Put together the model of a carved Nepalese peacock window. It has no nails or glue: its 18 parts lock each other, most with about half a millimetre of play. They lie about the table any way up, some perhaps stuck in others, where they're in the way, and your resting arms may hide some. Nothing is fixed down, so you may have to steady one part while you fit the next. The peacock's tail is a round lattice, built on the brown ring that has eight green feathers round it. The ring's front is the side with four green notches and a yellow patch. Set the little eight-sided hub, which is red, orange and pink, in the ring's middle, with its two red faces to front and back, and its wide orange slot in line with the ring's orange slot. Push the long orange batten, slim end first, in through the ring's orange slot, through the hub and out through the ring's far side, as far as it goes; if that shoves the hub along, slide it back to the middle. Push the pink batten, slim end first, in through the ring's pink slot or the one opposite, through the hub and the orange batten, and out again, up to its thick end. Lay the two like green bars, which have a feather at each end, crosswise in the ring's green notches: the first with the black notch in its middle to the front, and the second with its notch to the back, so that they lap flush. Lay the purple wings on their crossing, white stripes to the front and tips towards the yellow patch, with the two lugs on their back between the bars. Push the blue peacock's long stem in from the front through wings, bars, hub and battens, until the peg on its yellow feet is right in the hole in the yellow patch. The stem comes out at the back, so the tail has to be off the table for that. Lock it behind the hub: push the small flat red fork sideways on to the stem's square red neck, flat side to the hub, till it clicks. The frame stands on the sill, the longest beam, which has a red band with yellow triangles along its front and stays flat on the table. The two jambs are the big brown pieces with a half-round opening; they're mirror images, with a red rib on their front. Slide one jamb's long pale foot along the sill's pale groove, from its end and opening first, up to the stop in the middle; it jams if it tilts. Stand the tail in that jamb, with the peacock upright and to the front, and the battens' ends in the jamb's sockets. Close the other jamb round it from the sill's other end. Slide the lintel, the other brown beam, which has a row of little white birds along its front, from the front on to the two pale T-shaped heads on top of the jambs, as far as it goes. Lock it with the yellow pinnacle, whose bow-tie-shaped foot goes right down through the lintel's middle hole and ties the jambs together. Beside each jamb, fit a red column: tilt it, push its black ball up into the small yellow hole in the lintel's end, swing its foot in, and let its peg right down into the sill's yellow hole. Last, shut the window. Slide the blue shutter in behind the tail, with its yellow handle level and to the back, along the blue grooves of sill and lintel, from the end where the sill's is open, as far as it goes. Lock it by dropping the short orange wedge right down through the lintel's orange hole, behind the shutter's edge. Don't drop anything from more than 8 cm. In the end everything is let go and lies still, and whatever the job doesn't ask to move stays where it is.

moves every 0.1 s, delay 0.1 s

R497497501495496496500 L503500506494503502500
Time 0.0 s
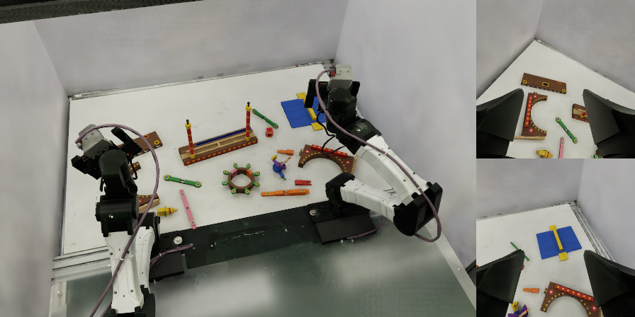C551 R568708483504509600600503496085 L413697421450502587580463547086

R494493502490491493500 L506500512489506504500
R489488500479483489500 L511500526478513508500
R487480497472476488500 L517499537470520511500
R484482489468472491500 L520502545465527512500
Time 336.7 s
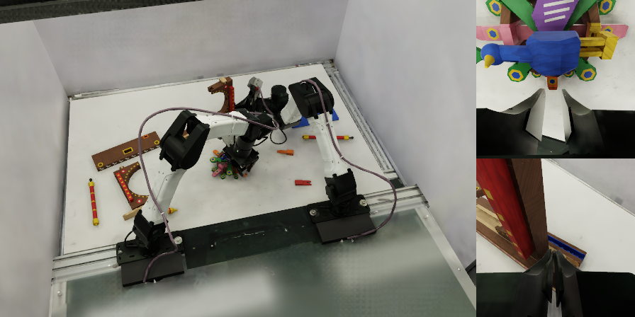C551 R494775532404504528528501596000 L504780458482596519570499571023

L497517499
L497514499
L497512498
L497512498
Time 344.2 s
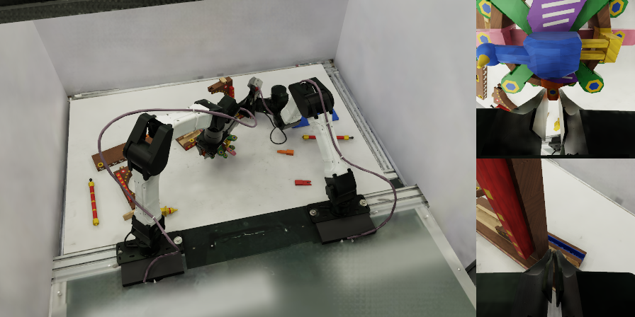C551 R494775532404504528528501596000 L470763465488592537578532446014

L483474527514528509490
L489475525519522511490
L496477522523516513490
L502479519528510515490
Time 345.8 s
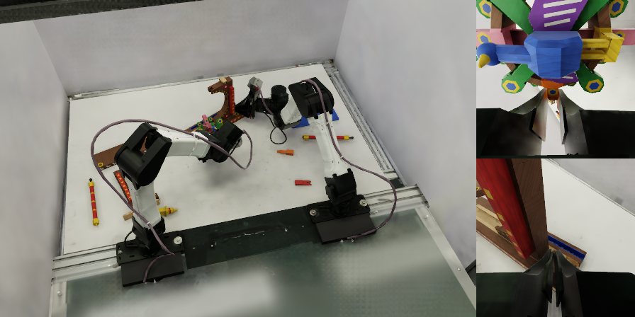C551 R494775532404504528528501596000 L462758472469556577532582453014

L505488504506499497490
L504490503505499497490
L502493502503499498490
L501495501
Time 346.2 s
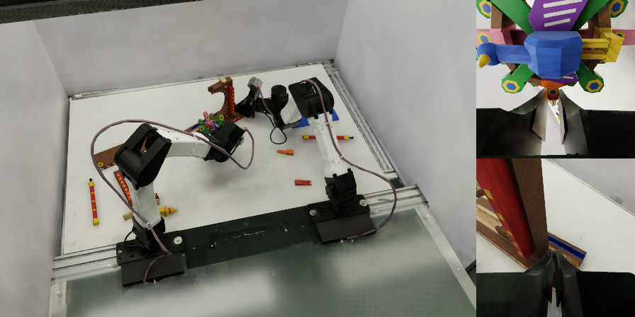C551 R494775532404504528528501596000 L463756473469553579533584457014

L501498501
hold
hold
L501489503500501500490
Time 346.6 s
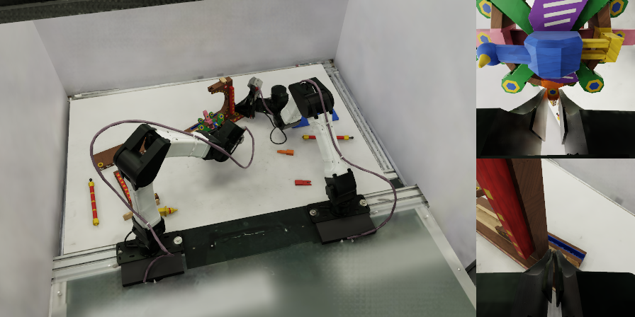C551 R494775532404504528528501596000 L463755473469552579533584458014

L500479506501502501490
L490460505500504508490
L479445503499507515490
L457447502496507526490
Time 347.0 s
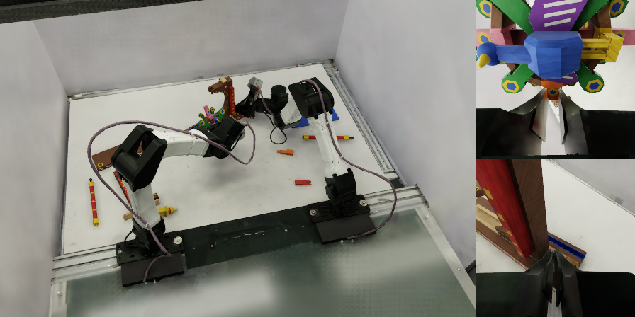C551 R494775532404504528528501596000 L464747474471549582531586459014

L438455503495505534490
L435483512497501533490
L442510519500499528490
L459527526504499518490
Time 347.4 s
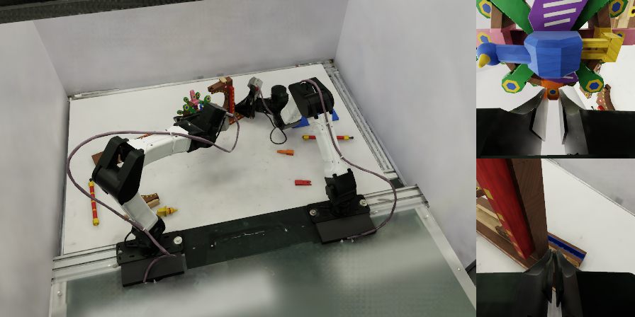C551 R494775532404504528528501596000 L448734476462540583514591462014

L471529532509500510490
L480523535514501504490
L484519535518502501490
L487516532520504500490
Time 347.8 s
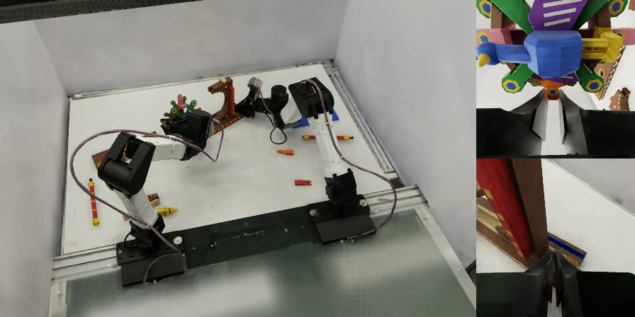C551 R494775532404504528528501596000 L436742483453531583504594467014

L490514531521505500490
L499512530522507500490
L507510531523508501490
L526512531520510501490
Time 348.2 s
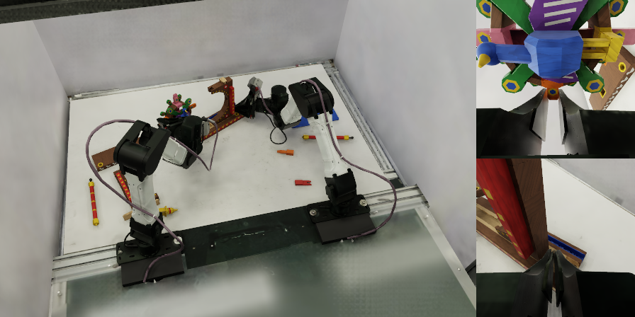C551 R494775532404504528528501596000 L433749490452516586503598483014

L541513531517510502490
L548507527514509501490
L552499523512509500490
L542497514509507499490
